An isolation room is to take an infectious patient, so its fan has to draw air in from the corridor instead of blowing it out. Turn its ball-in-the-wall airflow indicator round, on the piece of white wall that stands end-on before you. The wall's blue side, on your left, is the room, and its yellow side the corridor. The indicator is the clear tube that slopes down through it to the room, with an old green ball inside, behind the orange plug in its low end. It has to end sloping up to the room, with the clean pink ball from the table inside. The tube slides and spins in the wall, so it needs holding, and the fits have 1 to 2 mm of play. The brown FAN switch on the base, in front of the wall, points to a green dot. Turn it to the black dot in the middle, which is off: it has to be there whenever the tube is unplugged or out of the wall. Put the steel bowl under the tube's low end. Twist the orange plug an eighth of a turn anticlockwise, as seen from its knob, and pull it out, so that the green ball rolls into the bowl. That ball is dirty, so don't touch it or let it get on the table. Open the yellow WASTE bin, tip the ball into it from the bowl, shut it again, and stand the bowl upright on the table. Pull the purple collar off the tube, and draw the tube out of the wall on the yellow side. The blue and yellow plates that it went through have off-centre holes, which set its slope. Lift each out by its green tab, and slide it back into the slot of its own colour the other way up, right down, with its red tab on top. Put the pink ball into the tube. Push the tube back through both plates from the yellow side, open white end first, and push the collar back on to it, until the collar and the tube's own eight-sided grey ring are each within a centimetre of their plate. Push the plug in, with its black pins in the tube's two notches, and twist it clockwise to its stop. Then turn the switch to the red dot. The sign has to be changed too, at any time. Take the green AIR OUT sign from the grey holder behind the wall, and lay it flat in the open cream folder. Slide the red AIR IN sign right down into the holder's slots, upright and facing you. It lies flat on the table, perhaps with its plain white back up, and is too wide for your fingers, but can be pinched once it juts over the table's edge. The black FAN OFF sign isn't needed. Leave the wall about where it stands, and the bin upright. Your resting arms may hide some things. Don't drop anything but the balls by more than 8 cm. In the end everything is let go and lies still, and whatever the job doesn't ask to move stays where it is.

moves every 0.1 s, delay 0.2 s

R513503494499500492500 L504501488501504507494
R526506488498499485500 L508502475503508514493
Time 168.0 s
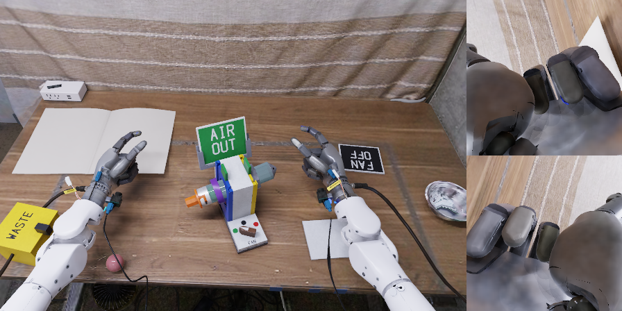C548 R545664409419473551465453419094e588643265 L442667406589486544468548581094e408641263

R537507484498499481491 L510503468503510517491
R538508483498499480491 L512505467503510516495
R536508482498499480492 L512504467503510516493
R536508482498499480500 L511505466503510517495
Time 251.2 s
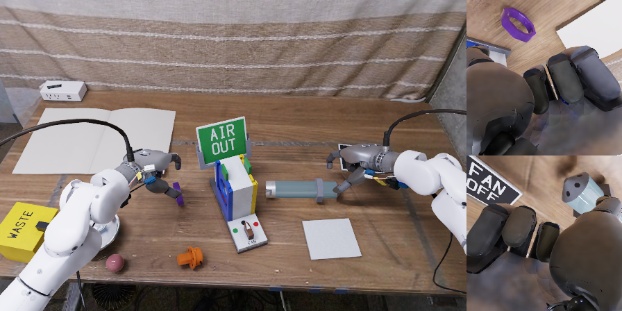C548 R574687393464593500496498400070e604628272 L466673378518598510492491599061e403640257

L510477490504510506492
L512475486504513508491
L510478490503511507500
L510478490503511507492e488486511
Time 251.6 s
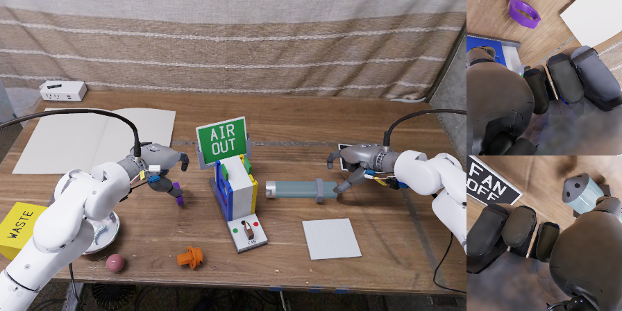C548 R575687393464593500496498400070e604628272 L472662373509599513512486598048e398635260

L513475486504514508491
L510479490503510506500
L510482493503510507495
L514483492504514509494
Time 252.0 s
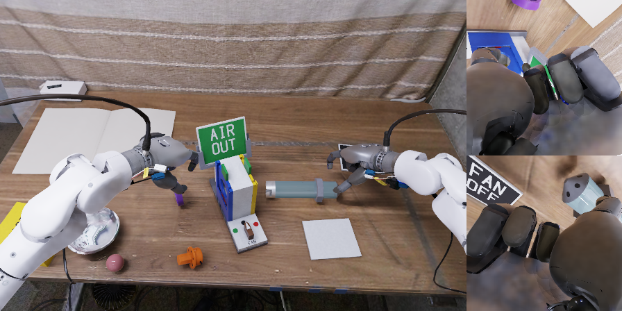C548 R575687393464593500496498400070e604628272 L476655369503599516526484595038e395630264

L517483495505517510495
L516489500505517510500
L515497505505517511500
L516502508505517511500
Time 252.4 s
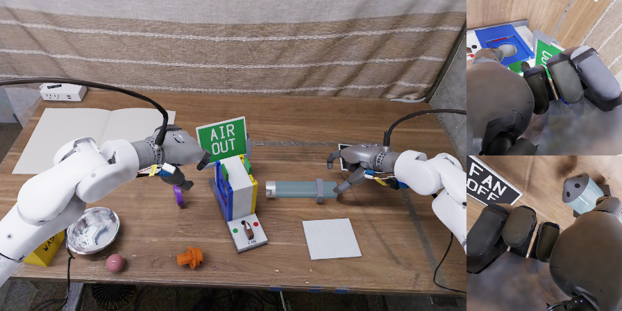C548 R575687393464593500496498400070e604628272 L483650367493597523551484585030e394626272

L517504510505517510500
L517504510505517510500
L516504510505516510500
L517503509505516510500
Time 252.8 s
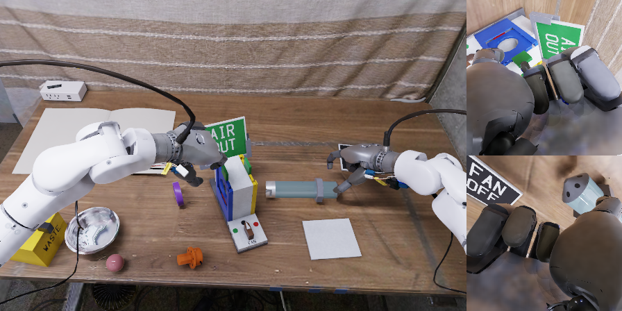C548 R575687393464593500496498400070e604628272 L488652369487594531569487571030e397622282

L518503509504517510500
L518503509504517510500
L515508512505515510500
L512512513504513509500
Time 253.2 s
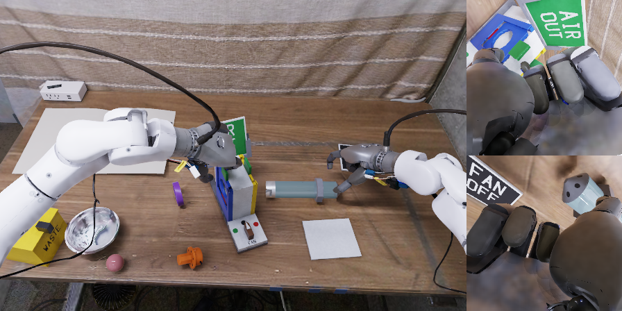C548 R575687393464593500496498400070e604628272 L495654372482590540585494552030e402617292

L507510509502509506500
L502508507501504502500
L498509507
L497511505
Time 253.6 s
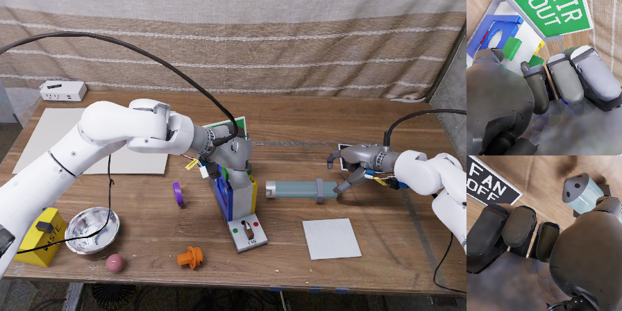C548 R575687393464593500496498400070e604628272 L498658377480586547592499540030e407614299

L498510503
L499509502
L499508502
L498508502
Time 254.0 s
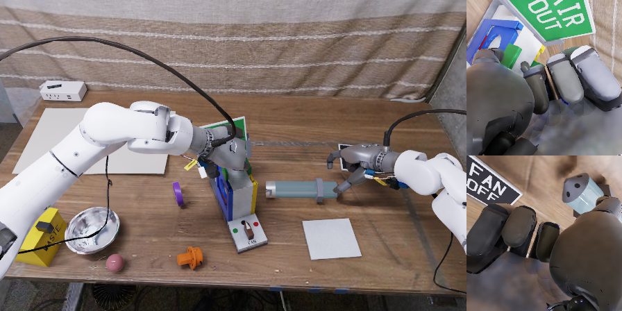C548 R575687393464593500496498400070e604628272 L498660378480586547592499540030e408615299

L498508502
L499506501499500501472
L500503499499500501472
L500501500500500500495
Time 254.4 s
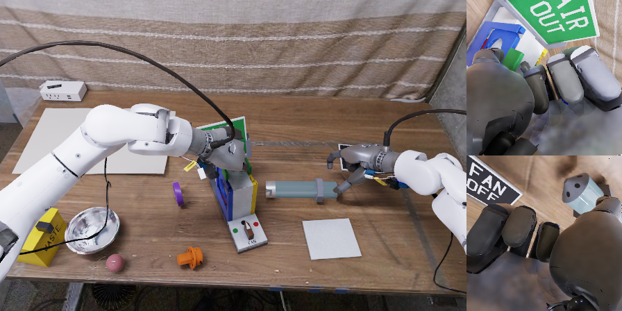C548 R575687393464593500496498400070e604628272 L497663379480586546592500540005e408615299

hold
hold
hold
hold
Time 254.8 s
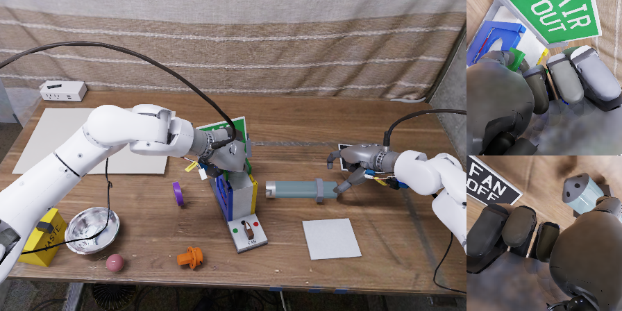C548 R575687393464593500496498400070e604628272 L497663379480586546592500540005e408615300

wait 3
L500489502
L500477504
L500467504
L500463504
L500461505
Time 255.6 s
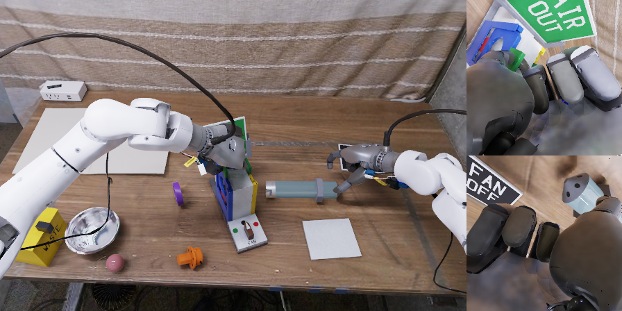C548 R575687393464593500496498400070e604628272 L497656379480587545592500540005e408612302

L500461505
L500460505
L500460504
L501460504
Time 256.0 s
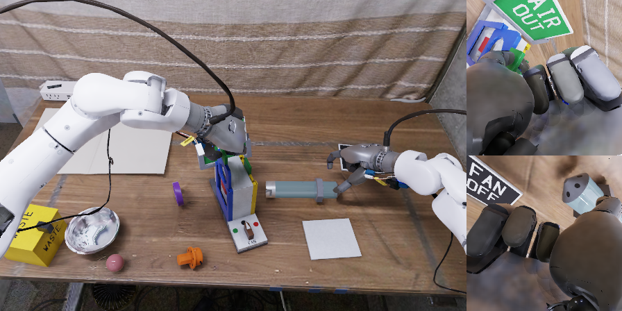C548 R575687393464593500496498400070e604628272 L497644379480587545592501540005e408607304

L501460504
R492491498503498503500 L500466503499498492498
R484482495506497506500 L498473503497496486498
R481478494508497507494 L493482503496495483498
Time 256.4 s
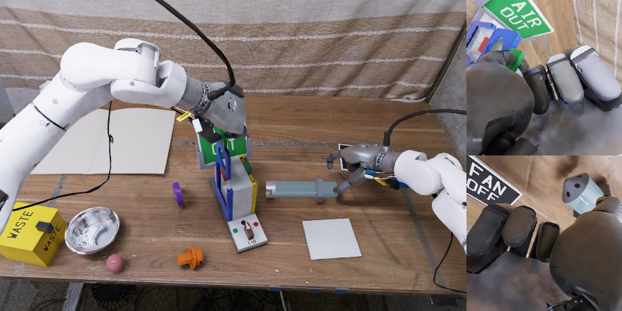C548 R574686393463593500497499400070e604629271 L497630380483588545592497540005e407602306

R482480492508497507494 L494487501496495482498
R482480492508497508493 L494489501496494481498
R482480492508497508500 L494489500495494481498
R481480493508497507495 L494489500495495481498
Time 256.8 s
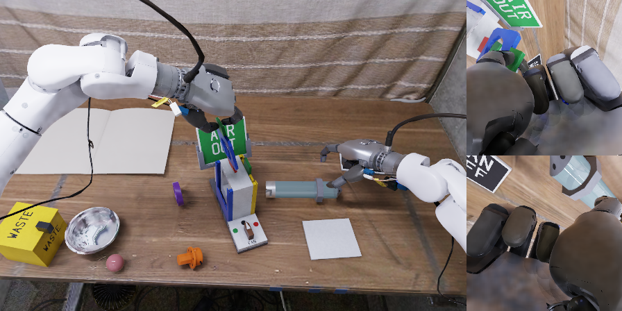C548 R566677391453588509501511401065e605630266 L495624380502592539585478547005e402605300

R479480492507496507500 L494489500496495482498
R479479492507496508495 L494490500496495482498
R480479493508497508500 L494490500495495482498
R480479494508497508495 L493494501495494481498
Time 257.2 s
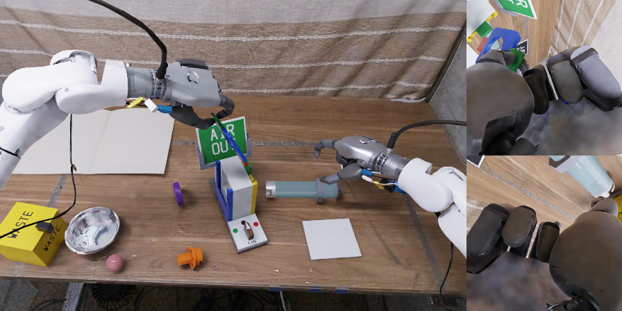C548 R558667388443580516504523403056e605632261 L493619380526590534573458555005e397612291

R479479493508497508500 L493496501495494481498
R479479493508497508495 L494503500495495482498
R479479493508497508500 L494506500495495482498
R479479493507497508495 L494511500494495482498
